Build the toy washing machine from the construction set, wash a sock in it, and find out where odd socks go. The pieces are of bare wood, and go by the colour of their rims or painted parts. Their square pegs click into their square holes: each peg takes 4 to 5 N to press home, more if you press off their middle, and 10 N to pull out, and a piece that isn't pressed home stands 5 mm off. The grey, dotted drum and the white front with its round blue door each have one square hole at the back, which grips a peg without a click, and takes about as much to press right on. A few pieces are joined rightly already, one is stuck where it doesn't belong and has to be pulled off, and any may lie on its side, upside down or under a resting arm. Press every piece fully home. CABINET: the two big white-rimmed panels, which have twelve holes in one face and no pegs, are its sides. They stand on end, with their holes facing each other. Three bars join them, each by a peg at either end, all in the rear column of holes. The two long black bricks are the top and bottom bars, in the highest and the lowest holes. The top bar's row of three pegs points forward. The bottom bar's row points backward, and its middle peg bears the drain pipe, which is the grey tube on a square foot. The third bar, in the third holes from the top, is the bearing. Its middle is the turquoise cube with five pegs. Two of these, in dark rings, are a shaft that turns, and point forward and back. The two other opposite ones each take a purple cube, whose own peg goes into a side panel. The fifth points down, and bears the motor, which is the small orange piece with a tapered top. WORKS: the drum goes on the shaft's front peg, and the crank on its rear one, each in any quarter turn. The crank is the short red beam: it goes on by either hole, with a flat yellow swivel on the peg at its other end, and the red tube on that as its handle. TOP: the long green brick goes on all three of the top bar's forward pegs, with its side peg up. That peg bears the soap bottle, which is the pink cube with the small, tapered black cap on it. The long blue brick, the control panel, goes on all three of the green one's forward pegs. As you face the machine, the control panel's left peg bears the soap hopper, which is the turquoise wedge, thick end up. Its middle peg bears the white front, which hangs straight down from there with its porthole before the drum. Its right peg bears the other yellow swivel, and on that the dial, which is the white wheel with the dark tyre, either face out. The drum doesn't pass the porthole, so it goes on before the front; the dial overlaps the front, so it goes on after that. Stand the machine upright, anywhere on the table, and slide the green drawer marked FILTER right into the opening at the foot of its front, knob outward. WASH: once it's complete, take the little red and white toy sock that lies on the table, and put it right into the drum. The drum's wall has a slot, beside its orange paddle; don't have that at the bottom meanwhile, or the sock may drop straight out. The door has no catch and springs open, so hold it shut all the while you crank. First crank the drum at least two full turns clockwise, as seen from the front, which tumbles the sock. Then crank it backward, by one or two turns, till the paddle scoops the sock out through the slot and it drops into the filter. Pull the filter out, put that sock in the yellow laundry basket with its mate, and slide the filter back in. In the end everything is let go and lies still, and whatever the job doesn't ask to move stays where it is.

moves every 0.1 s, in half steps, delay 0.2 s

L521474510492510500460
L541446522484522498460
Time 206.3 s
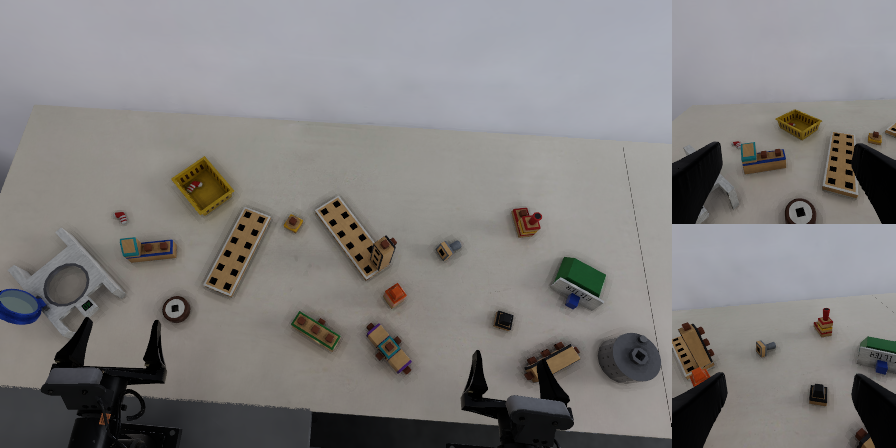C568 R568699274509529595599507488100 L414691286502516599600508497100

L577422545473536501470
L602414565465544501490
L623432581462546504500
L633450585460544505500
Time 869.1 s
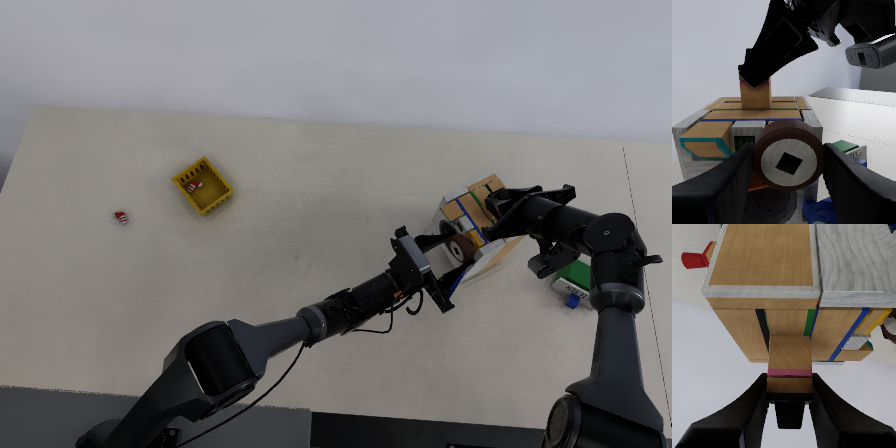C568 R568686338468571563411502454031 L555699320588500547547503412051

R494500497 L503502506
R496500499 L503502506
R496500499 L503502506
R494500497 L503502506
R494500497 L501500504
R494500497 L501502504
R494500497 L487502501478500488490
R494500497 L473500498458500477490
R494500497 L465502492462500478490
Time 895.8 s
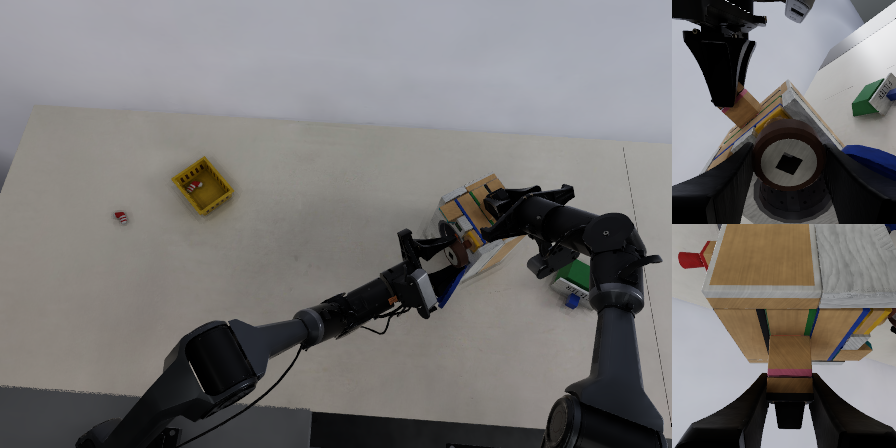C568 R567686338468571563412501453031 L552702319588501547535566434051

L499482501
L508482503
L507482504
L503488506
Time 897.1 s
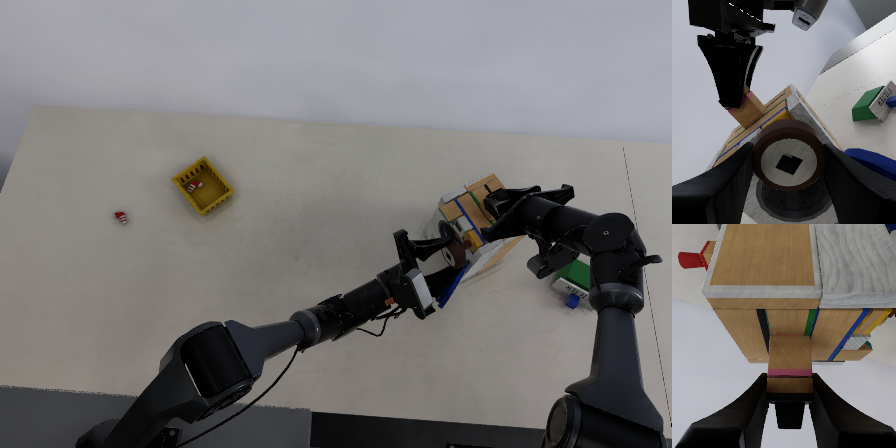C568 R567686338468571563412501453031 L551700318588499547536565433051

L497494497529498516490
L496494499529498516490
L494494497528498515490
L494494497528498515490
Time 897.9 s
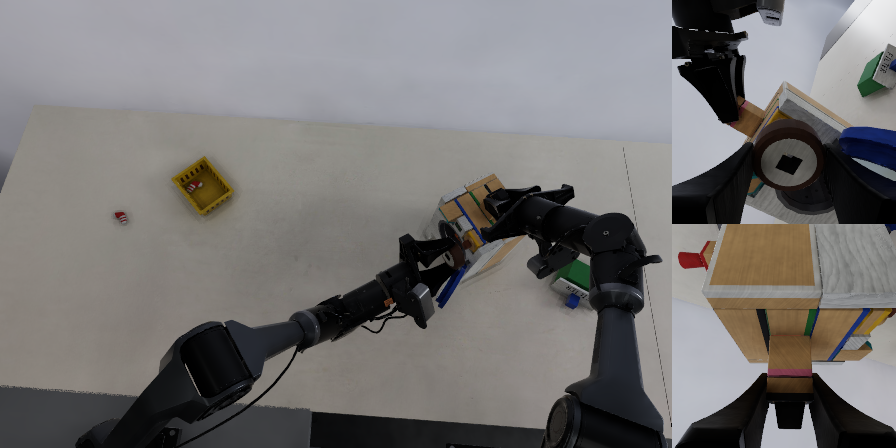C568 R567686338468571563412501453031 L551700318588500547524586455051

L501490501507500502490
L501490501
L501492501
L501494499
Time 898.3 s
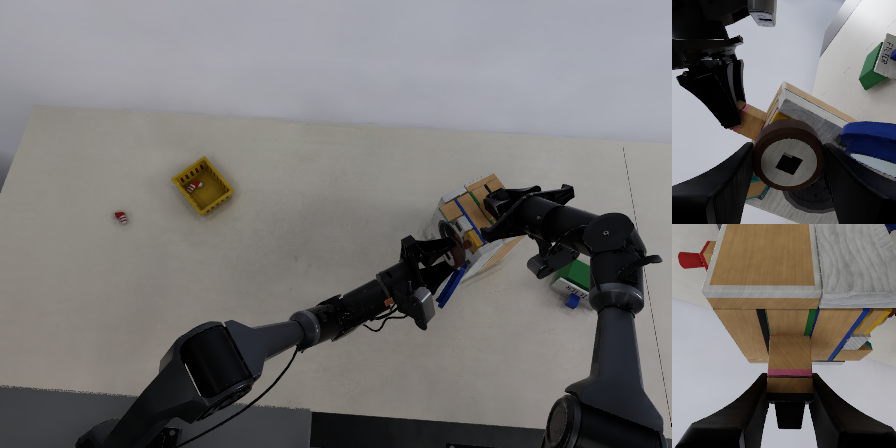C568 R567686338468571563412501453031 L551700318588499547522589461051

L501494499
L501496499
L501496499
L501496499
L501494499
L501496499
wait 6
L499496499511498506490
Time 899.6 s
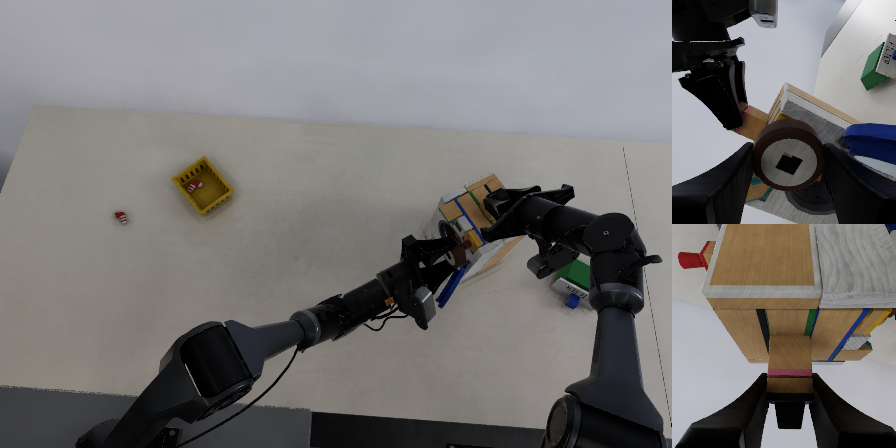C568 R567686338468571563412501453031 L551699318588499547522590461051

L496494496521498510490
L494494494528498515490
L494496494531496515490
L499496496521498510490
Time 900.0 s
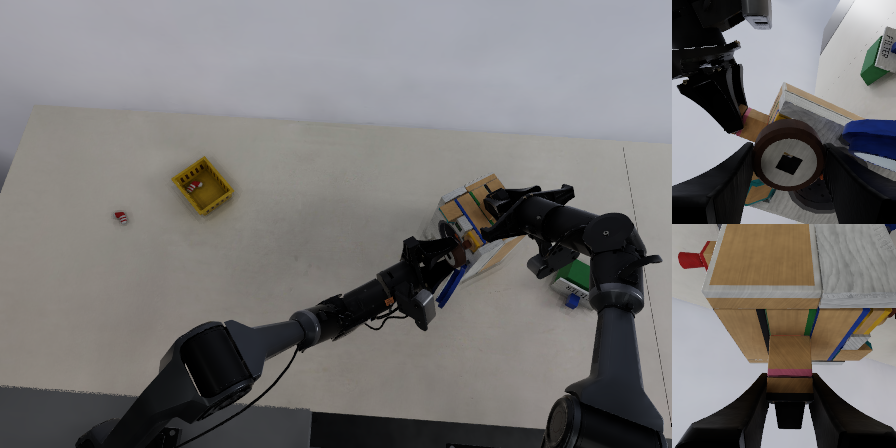C568 R567686338468571563412501453031 L551700318588499547518593468051

L504494499510498504490
L504494499
L503494497
L501496499
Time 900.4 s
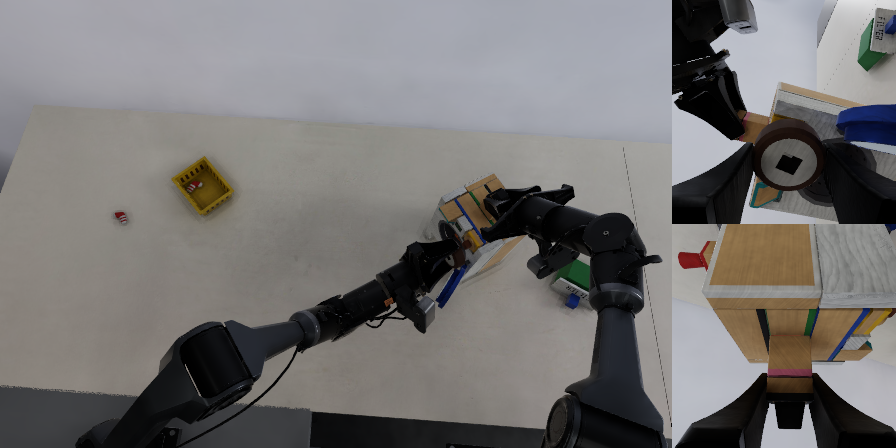C568 R567686338468571563412501453031 L551700318588500547512597479051

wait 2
L506496500521498510490
L510496504542496523490
L513498504536496520490
L513506504520498512490
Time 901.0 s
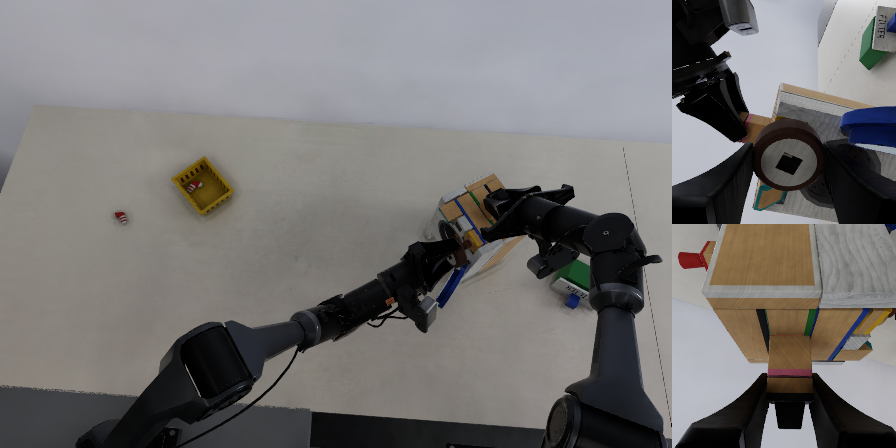C568 R567686338468571563412501453031 L551699319588499547509598484051

L508510503
L507510502
L506508500
L503508500
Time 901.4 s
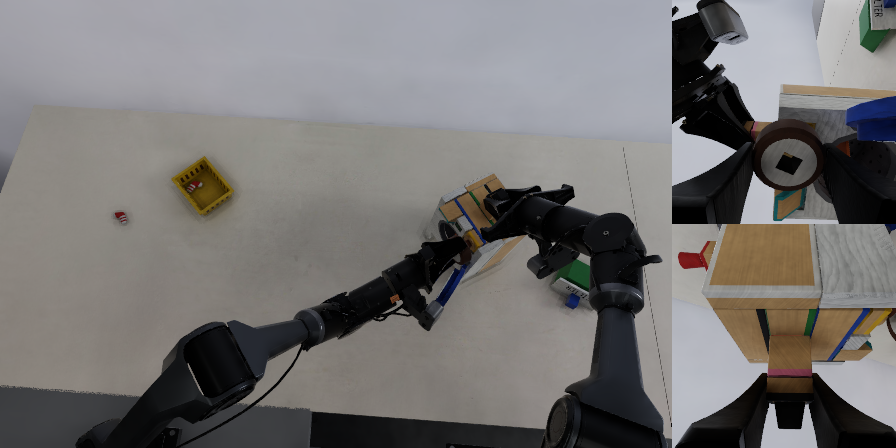C568 R567686338468571563412501453031 L553698320588499548503600498051

L501508499
L501508499
L501508499
L501508499
L501508499
L501508499
L501506499
L501504499
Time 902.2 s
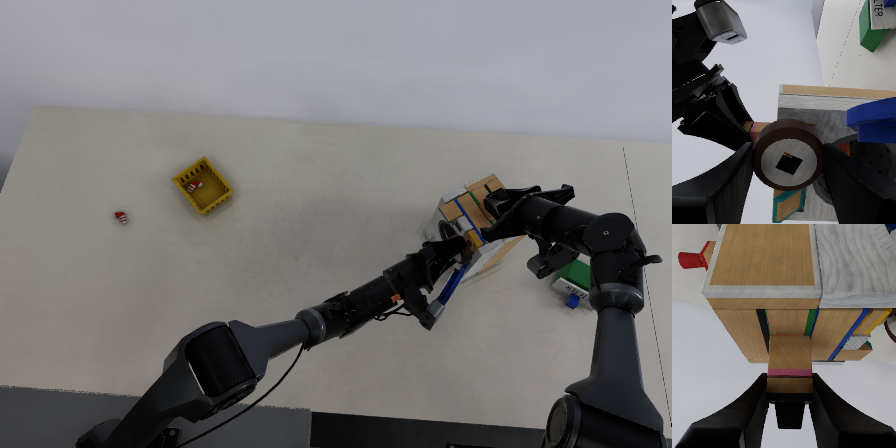C568 R567686338468571563412501453031 L553698320588499548503600498051

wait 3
L496500504
L493500510503500500490
L493502510
L496502507
L497500506
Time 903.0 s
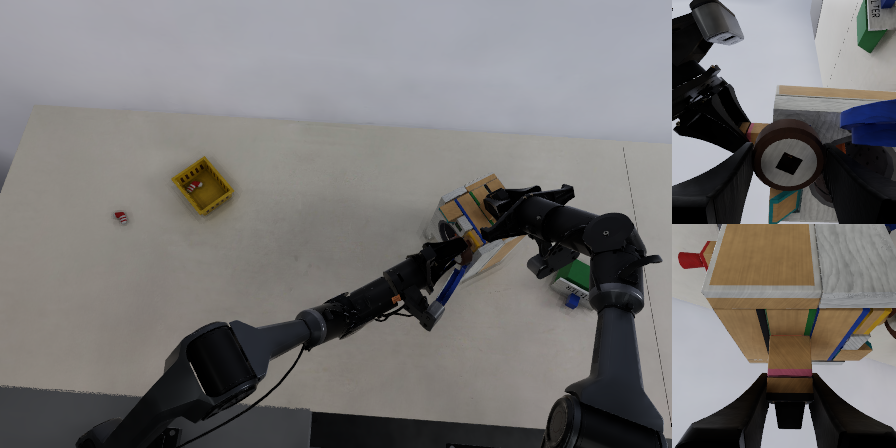C568 R567686338468571563412501453031 L553699320588499548502600497051

L500498506
L501496504
L501494504
L503496503
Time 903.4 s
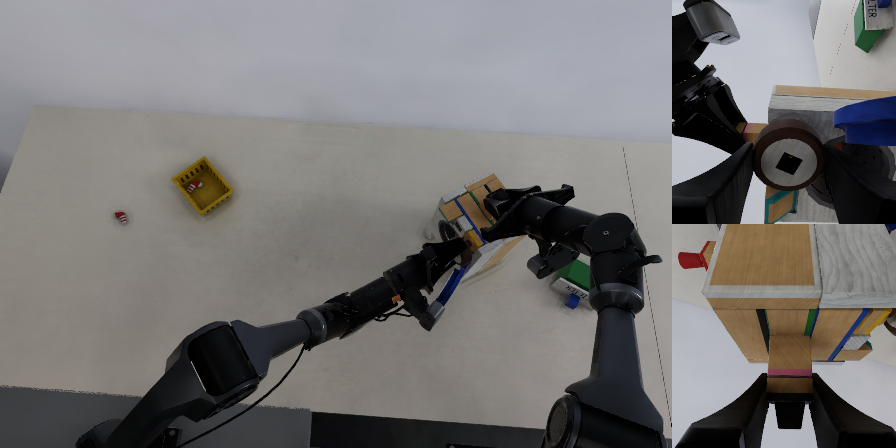C568 R567686338468571563412501453031 L554700320588500548502600497051

L503496503
L504498504
L506498506
L503498506
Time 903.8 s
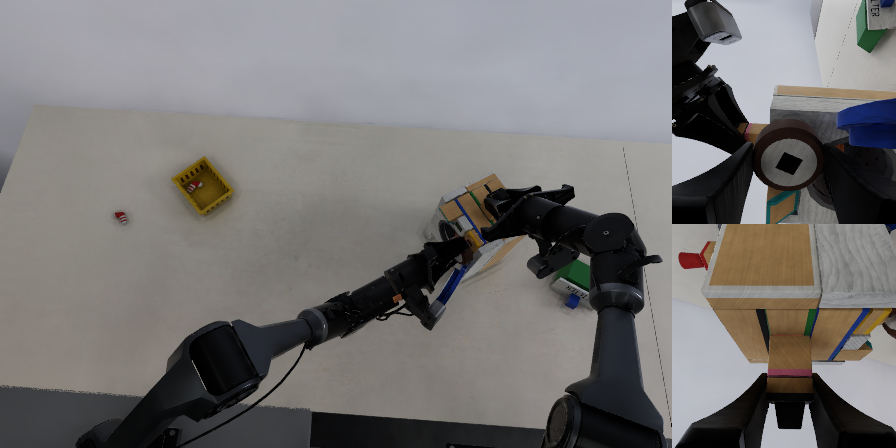C568 R567686338468571563411501454031 L554700320588499548502600498051

L501498504
R497498497 L500498506
R497498497 L500498506
R497498497 L500498506
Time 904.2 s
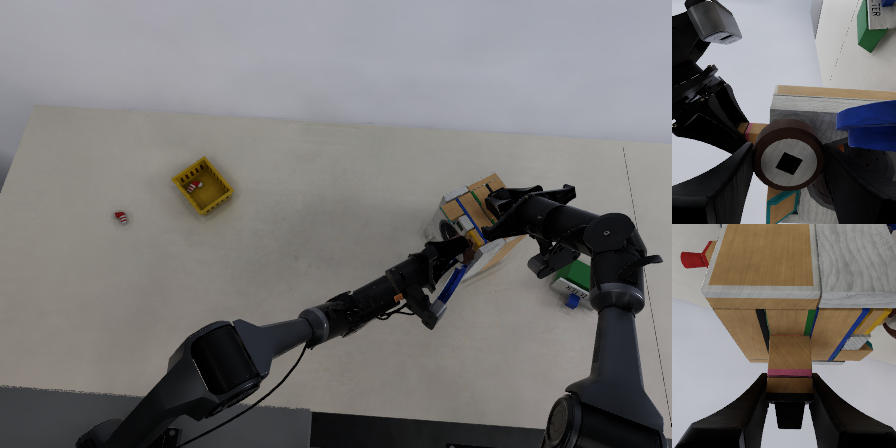C568 R568686338468571563411501454031 L555700320588499548503600498051

R497498497 L500498503
R497498497 L499498504
R497500497 L500498503
R497500497 L489496497
R497500497 L480496488
L480496488
L478488491500500497490
L477480494
L476478495501498496490
L476480498
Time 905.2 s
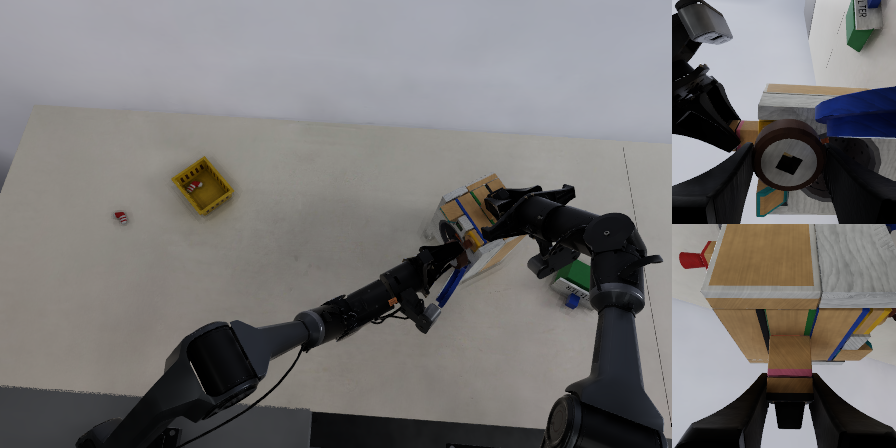C568 R567686338468571563411501454031 L552702319588502548500600497051

L483482500
L489480503
L497482503
L503482506
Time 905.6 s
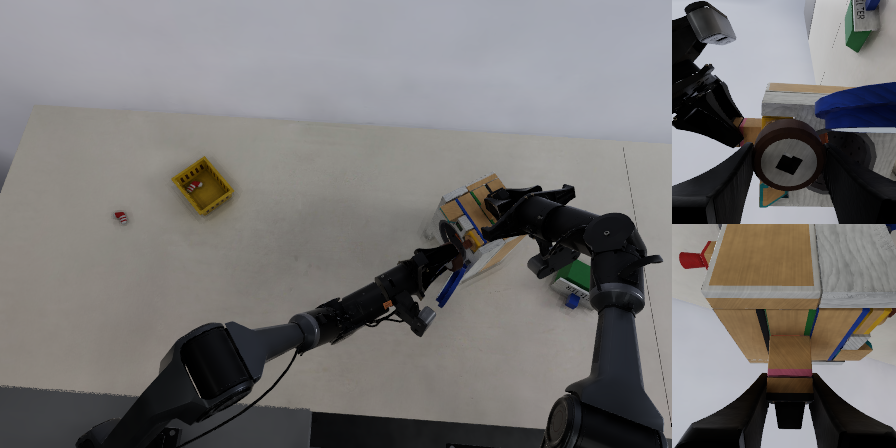C568 R567686338468571563411501454031 L550702318588502548500600496051

L506482506
L503484506
L500494506
hold
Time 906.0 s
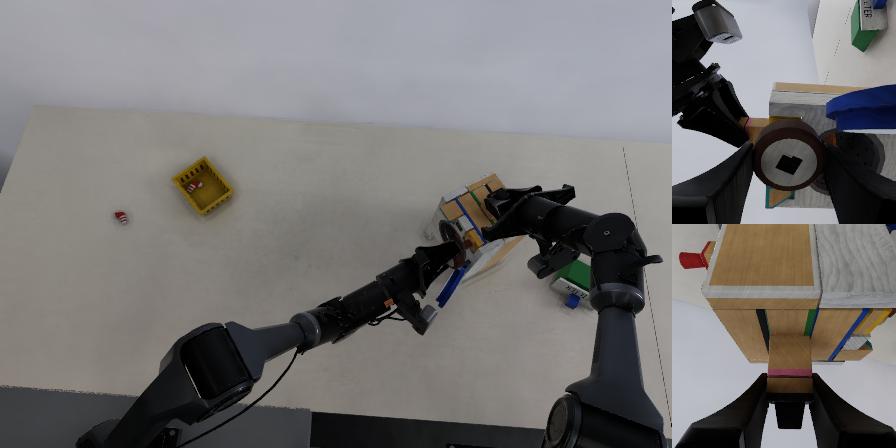C568 R567686338468571563411501454031 L550700318588500548502600497051

hold
L496498507508500503490
L493498510515500507490
L493498510522500512490
L494498508524500513490
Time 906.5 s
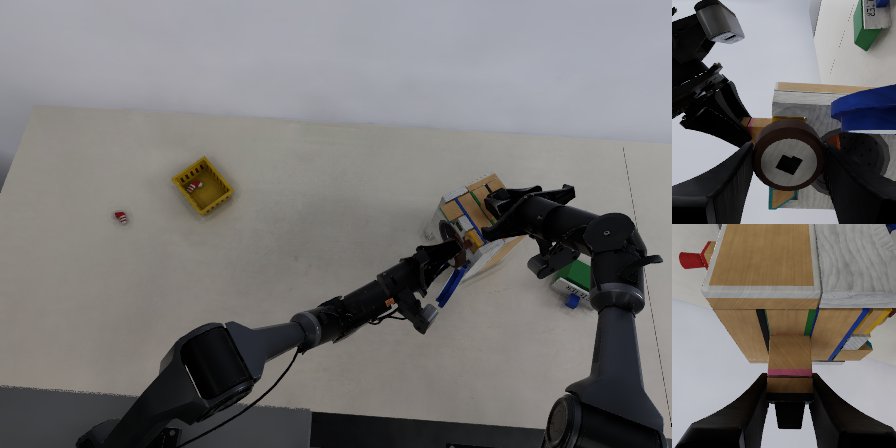C568 R567686338468571563411501454031 L551699318588499548501600499051

L494498508525500512490
L494500508525502512490
L498500507517502509490
L503498506510502504490
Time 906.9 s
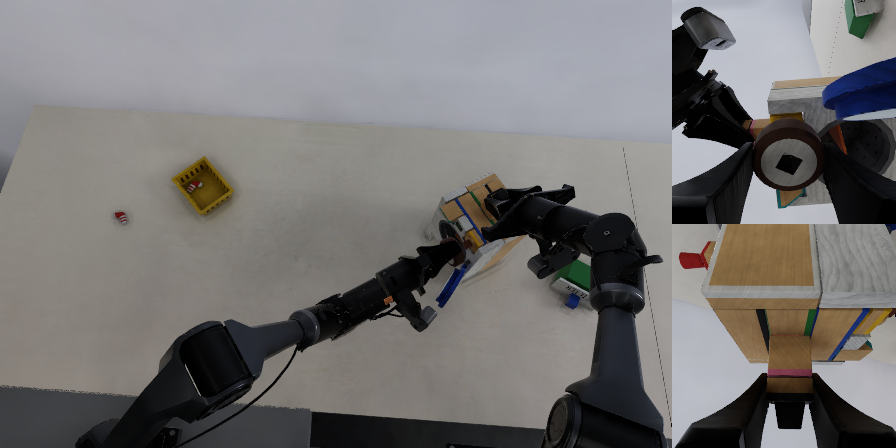C568 R567686338468571563411501453031 L550700319588500548495599510051

L504496501
hold
hold
hold
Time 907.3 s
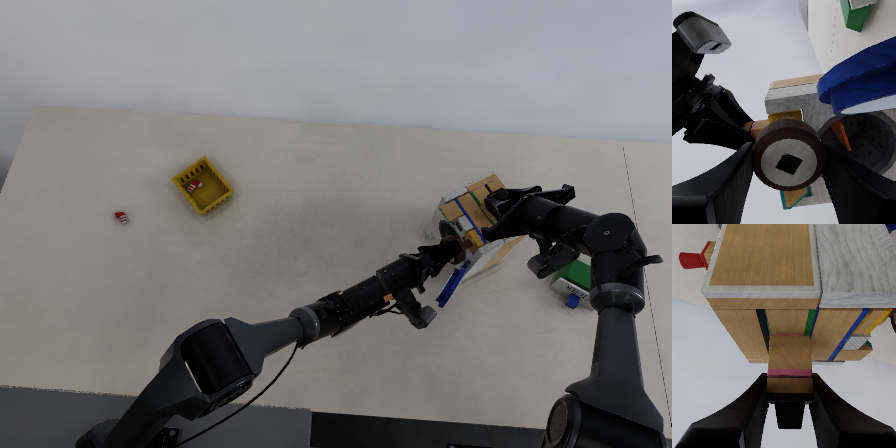C568 R567686338468571563412501453031 L550699320588499547493598516051

hold
L503500506
L506496509499498499490
L508496509
L510498507
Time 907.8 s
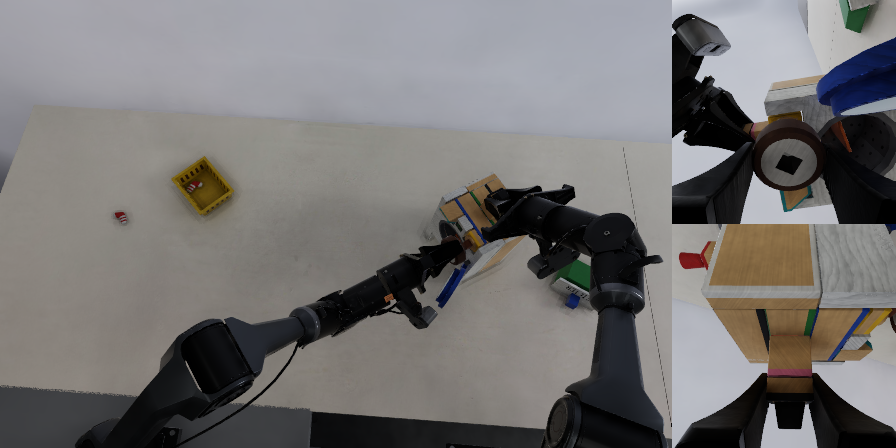C568 R567686338468571563412501453031 L551699320588499547492598516051

L508500506
L506500503499500499490
hold
L503500500
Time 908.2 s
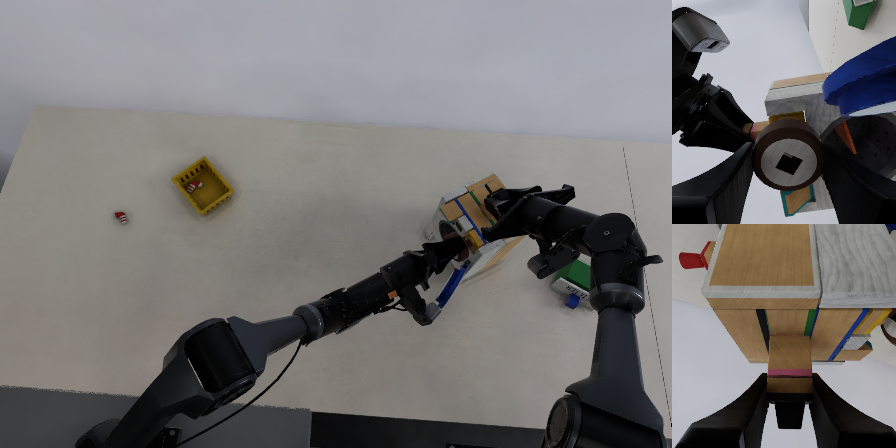C568 R567686338468571563412501453031 L552699321588499547492598516051

hold
hold
hold
hold
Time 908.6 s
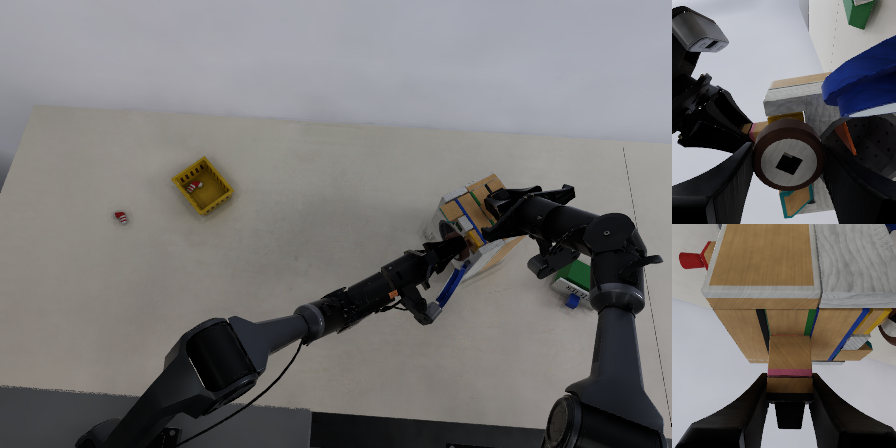C568 R567686338468571563412501453031 L553699322588499547493598516051

L499500501
L499502504499500501490
L500502503
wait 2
L501500501
L504498501
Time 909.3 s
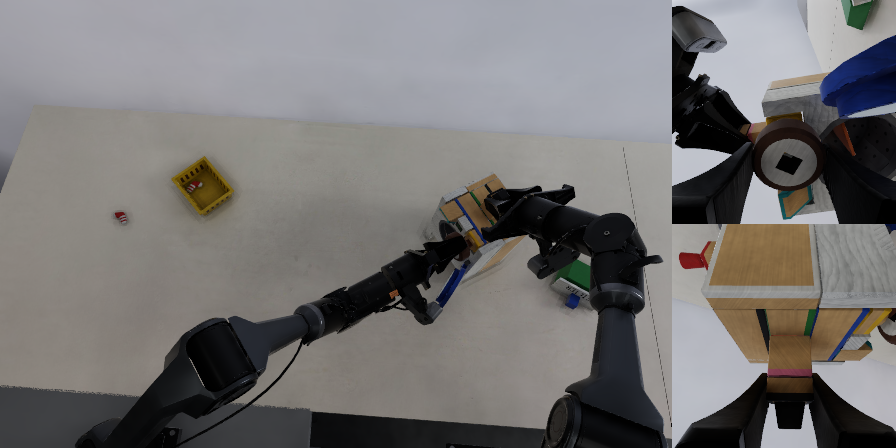C568 R567686338468571563412501453031 L553700322588500547492598516051

L504498501
L504500501
L507500499
L508500500
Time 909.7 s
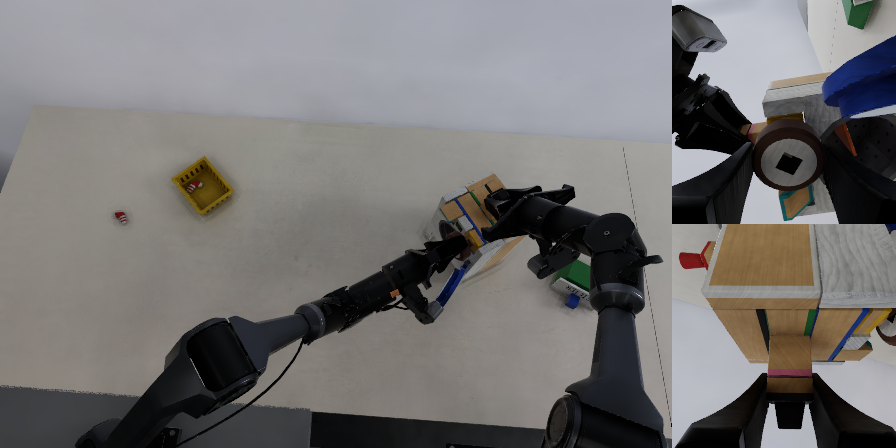C568 R567686338468571563412501453031 L553699322588500547492598516051

L508500500
L507500502
R496500499 L506500500
R496498499 L506500500
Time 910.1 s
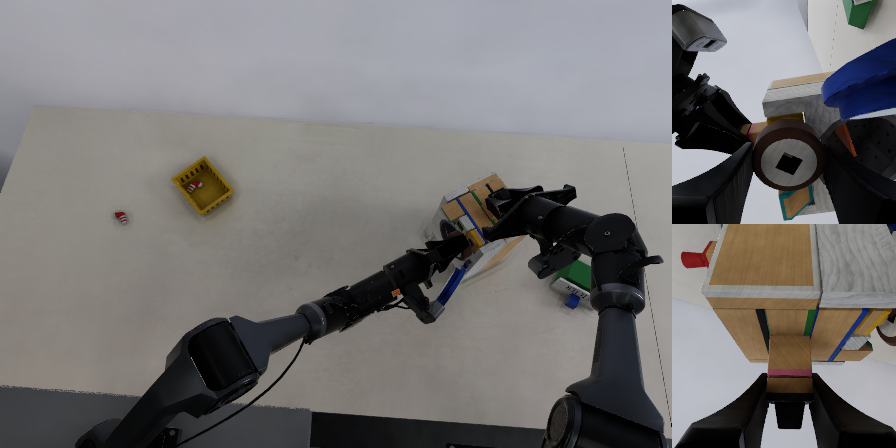C568 R568686338469571563411502454031 L554699322588499547492598516051

R494500500 L504500499
R494500500 L504500499
R496500499 L504500499
R494498500 L504500499
R494500500 L504500499
R494500500 L492498497
R494498500 L480498494
R494498500 L477498494
L476492493501500496490
L476482493503500494490
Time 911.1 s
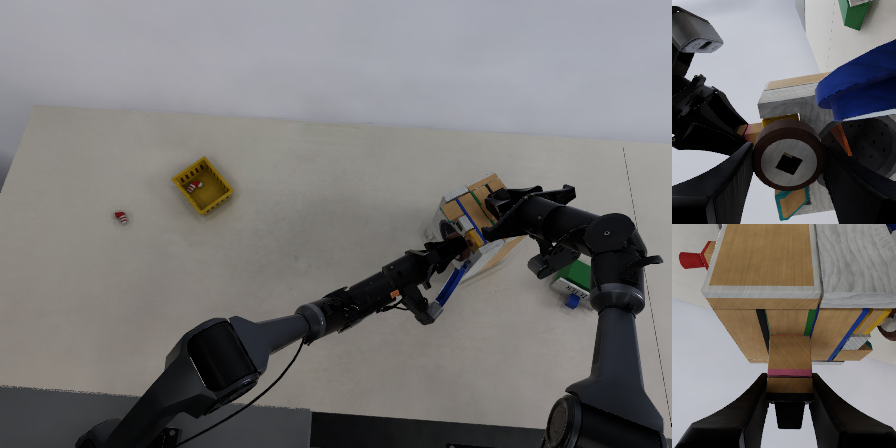C568 R568686338468571563411501454031 L553701322588501547490598515051

L476478495503498494490
L479478495503498494490
L484480498503498494490
L489480500
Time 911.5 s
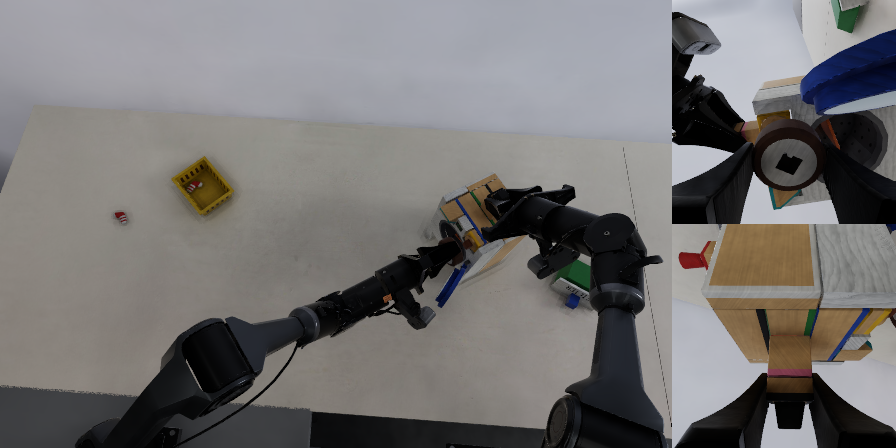C568 R567686338468571563411501454031 L550702320588502547490598515051

L497482503
L504482504501500496490
L508482503
L506486503
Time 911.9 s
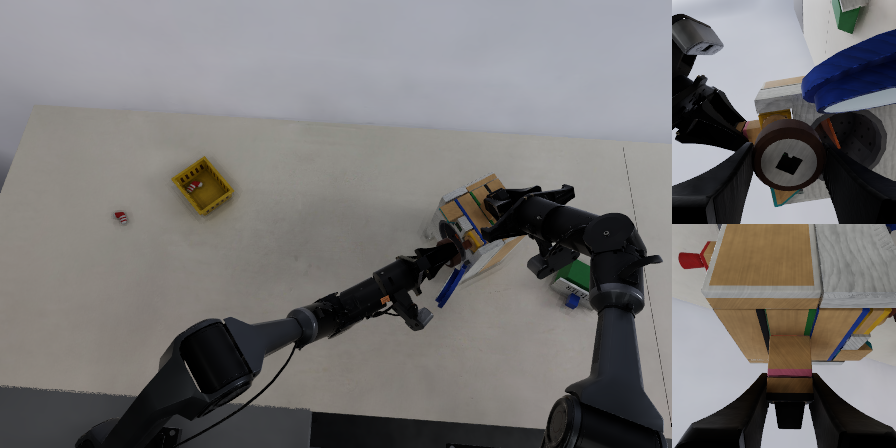C568 R567686338468571563412501453031 L549701320588501547491598515051

L501494501
hold
hold
R504500504 L491504506486500494490
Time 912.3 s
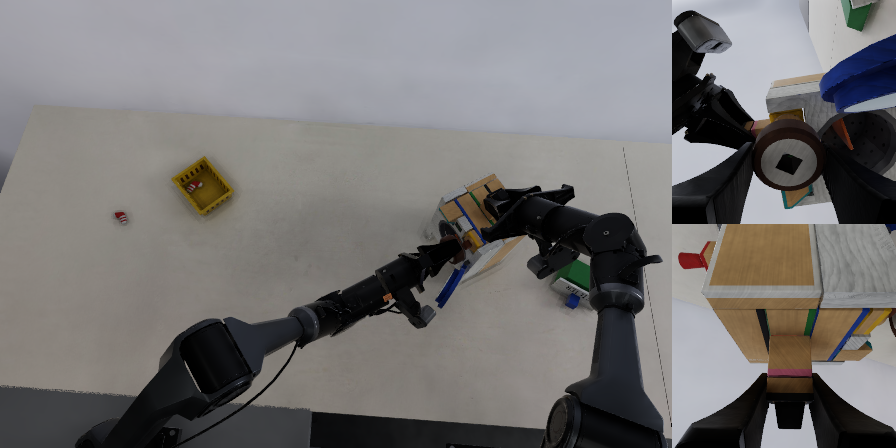C568 R567686338468571563412501453031 L550699320588499547493598516051

R507502507499502501490 L487506510473500487490
R507502507 L486508508462502481490
R507502507 L483510508459502478490
R506502506 L484508507459502478490
R506502506 L484506504459502475490
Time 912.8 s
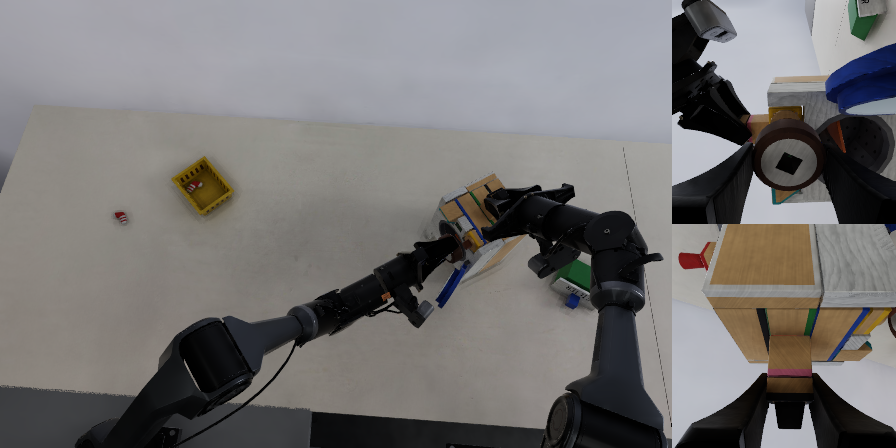C568 R567686338467571562412501453031 L549700321588500547499600502051

R506502506 L484504504459502475490
R506502506 L484504504459502475490
R506502506 L486506505459502475490
R506502506 L486506505459504475490
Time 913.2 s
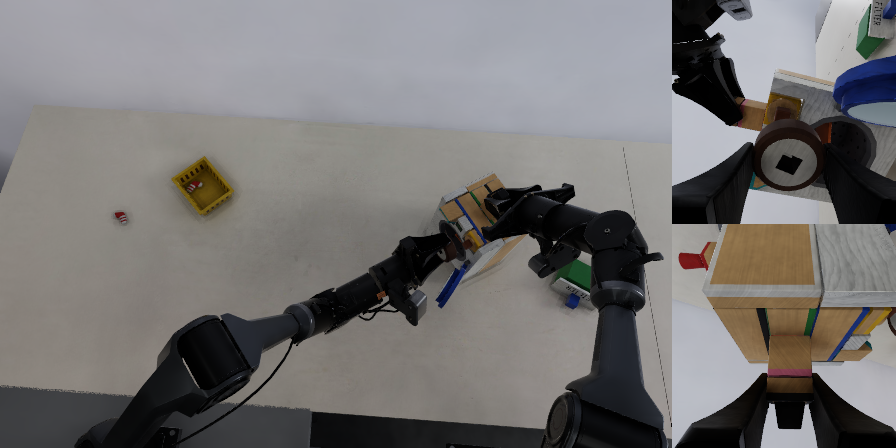C568 R567686338467572562412501453031 L547702322588500547511597479051

R504502504 L487504504473502484490
R504502504 L490502501486502491490
R503502503 L493502498
R503500503 L496500499
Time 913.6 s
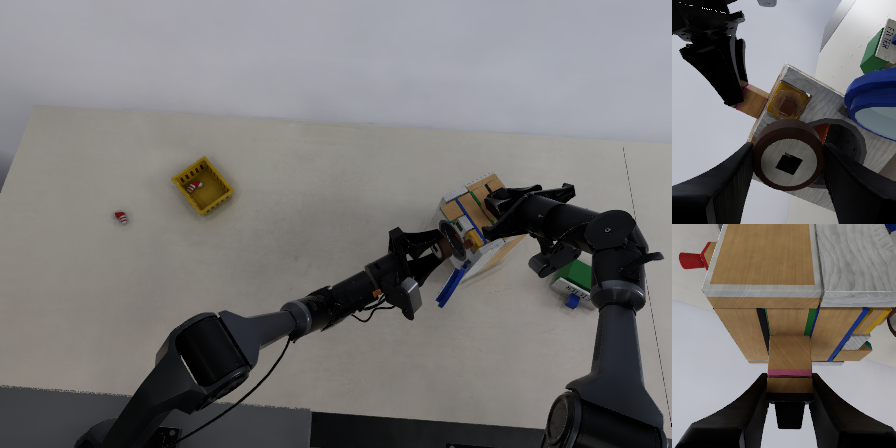C568 R567686338467572562412501453031 L546702323588500547521589460051

R503500503 L496498499
R503502503 L496498499
R501502504 L496498499
R501502504 L496498499
R503502503 L496498499
R504500504 L497498500
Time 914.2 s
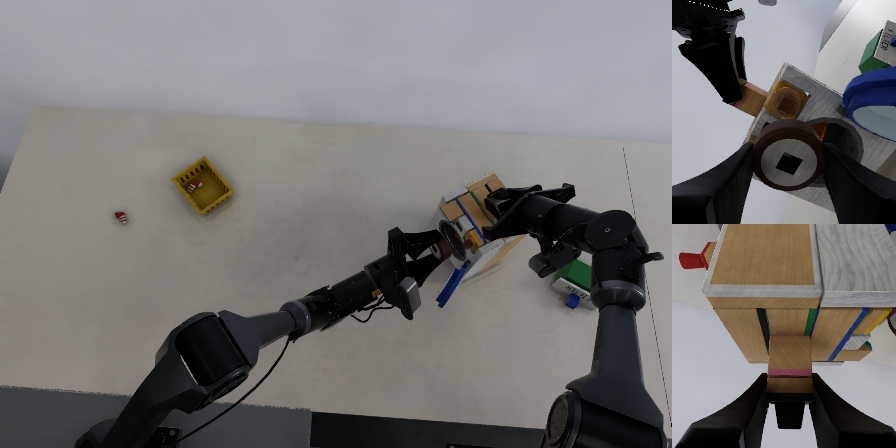C568 R567686338467572562412501453031 L546703323588500547521589459051

R503500503
R503502503
R503502503
R503500503
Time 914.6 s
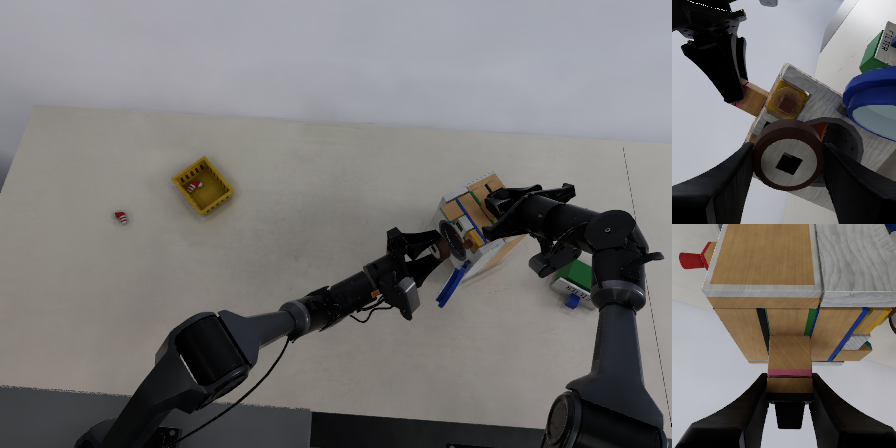C568 R568686338467572562412501453031 L545703323588500547522589459051

R501502504
R501502504
R503500503
R503500503
R503502503
R503502503
R503500503
R503500503
R503502503
R501502504
R501502504
R503500503 L506496494476502487490
R503500503 L511492489454502475490
R503500503 L513490487435504465490
R503502503 L514488489428504464490
R503502503 L516486490427504462490
R503502503 L517484492427502462490
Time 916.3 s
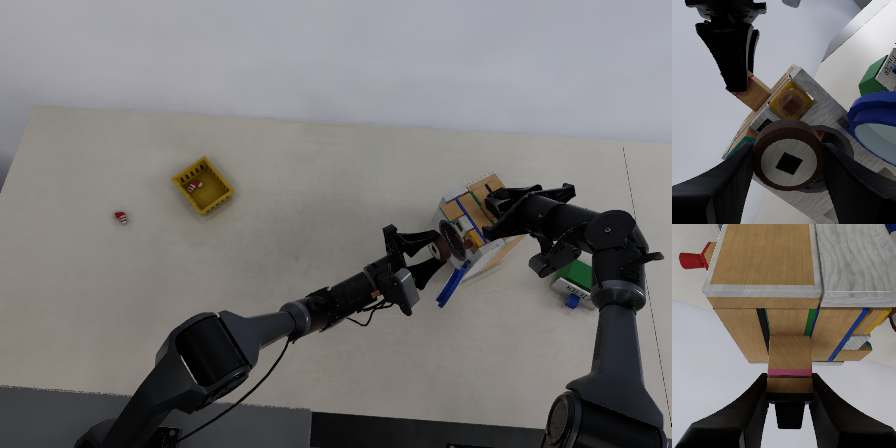C568 R568686338467572562412501453031 L546703322588500547532573439051

R501502504 L517482492428502461490
R501500504 L516480493428502461490
R503500503 L514480492428502461490
R503502503 L514480492427502462490
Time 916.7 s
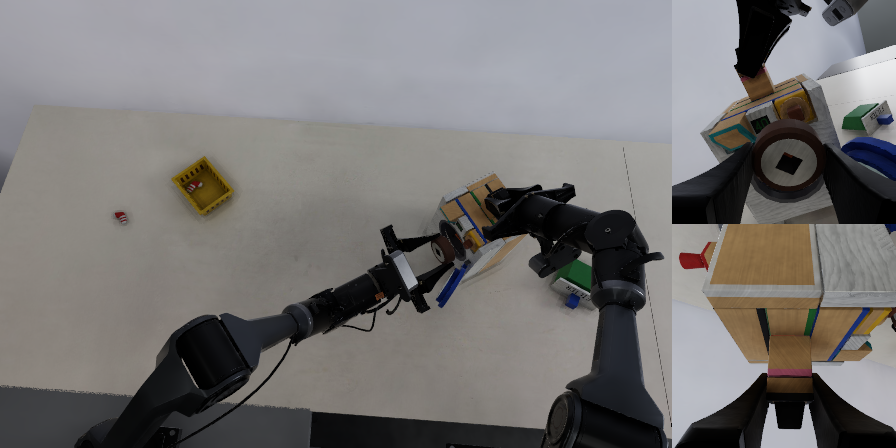C568 R568686338467572562412501453031 L547703321589500546543535417051

R503500503 L516480493427504462490
R503500503 L517480492428504461490
R503500503 L517480492428504461490
R501502504 L517482489430504462490
